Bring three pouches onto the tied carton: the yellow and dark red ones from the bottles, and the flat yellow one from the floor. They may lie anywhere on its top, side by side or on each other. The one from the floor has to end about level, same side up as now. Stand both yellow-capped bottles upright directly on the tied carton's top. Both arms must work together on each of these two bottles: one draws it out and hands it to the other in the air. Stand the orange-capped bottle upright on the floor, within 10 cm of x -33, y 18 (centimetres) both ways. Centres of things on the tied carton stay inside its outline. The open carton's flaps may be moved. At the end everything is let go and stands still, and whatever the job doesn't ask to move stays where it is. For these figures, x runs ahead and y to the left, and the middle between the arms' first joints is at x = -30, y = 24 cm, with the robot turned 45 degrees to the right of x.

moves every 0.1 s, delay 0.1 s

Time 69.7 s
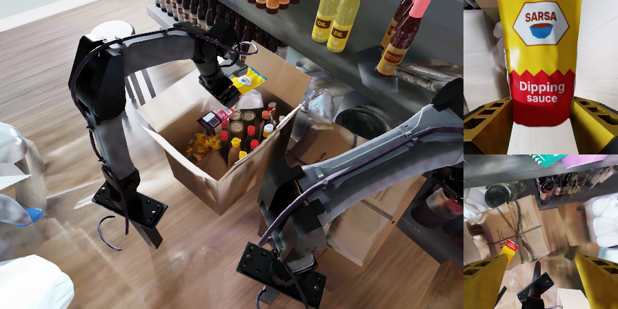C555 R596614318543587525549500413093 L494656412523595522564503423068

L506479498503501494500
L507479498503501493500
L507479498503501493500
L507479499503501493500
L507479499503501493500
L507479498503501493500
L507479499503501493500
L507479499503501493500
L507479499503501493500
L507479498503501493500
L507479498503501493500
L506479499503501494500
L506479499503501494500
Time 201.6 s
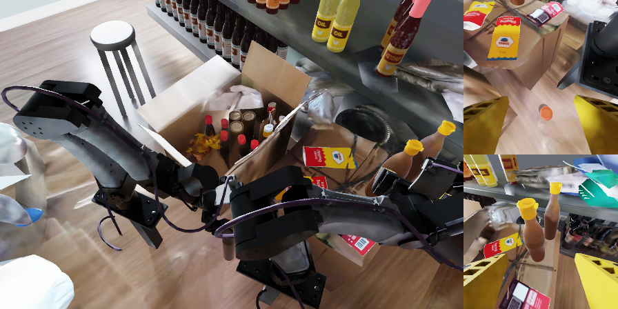C555 R603643331545540580587501451093 L506684330574567497496500400093

L492510502502501507500
L492510502502501506500
L493509501502501506500
L493509501502501506500
L493508501502501506500
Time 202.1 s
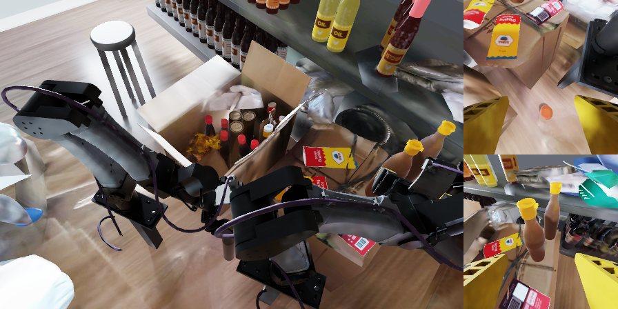C555 R603643331545540580587501451093 L505684330573568497496500400093

L494508501502501505500
L494508501501501505500
L494507501501501505500
L494508501501501505500
L494508501502501505500
L494507501502501505500
L494507501501501504500
L494507501501501504500
L494507501501501504500
L494507501501501504500
L494507501501501504500
L495507501501501504500
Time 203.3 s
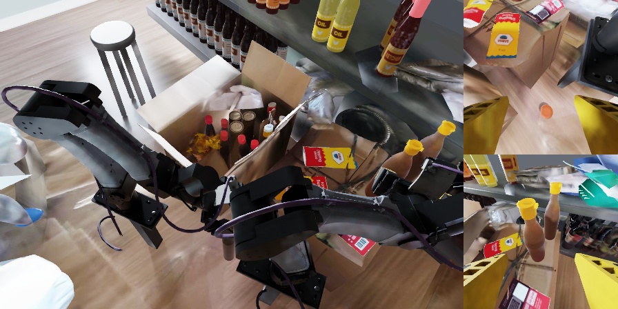C555 R603643331545540580587501451093 L505684331572569497496501400093

L495506501501501504500
L496505500501501503500
L497504500
L498503500
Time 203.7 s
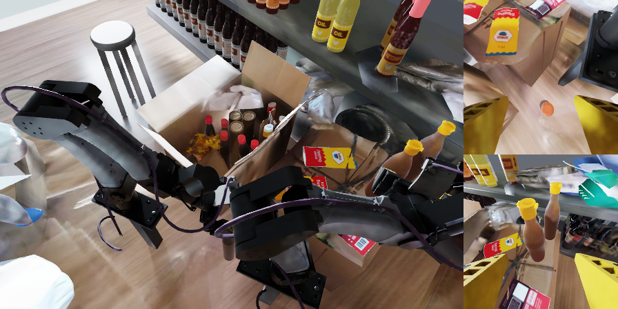C555 R603643331545540580587501451093 L504686331571571498495502400093

L499502500
L499502500
L499502499
L499502499
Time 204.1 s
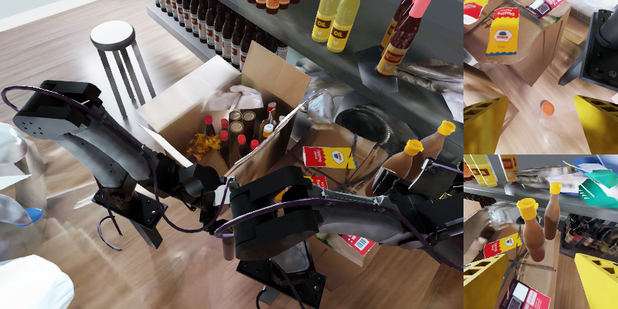C555 R603643331545540580587501451093 L504686331571571498495502400093

L499502499
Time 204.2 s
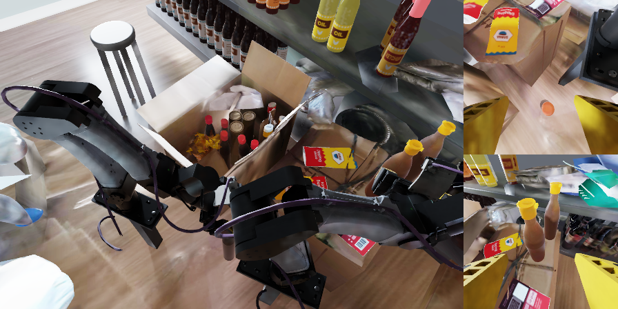C555 R603643331545540580587501451093 L504686331571571498495502400093

done
